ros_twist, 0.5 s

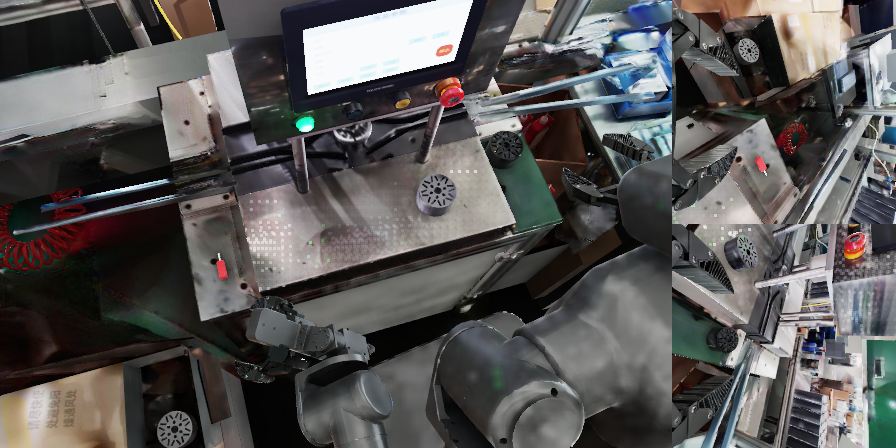R 303 -219 560, 89 25 -37, 27 -96 1, 105. L 254 478 442, 46 59 -66, 81 -59 4, 94. Camera 28 394 1423, 35 -15 -93, -40 -92 0

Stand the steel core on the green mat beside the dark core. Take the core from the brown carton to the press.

right_twist: {linear: {x: 0.110, y: 0.059, z: -0.060}, angular: {x: -0.10, y: 0.31, z: 0.40}}
right_gripper: {position: 0.105}
left_twist: {linear: {x: -0.034, y: 0.102, z: -0.055}, angular: {x: -0.15, y: 0.11, z: 0.45}}
left_gripper: {position: 0.093}
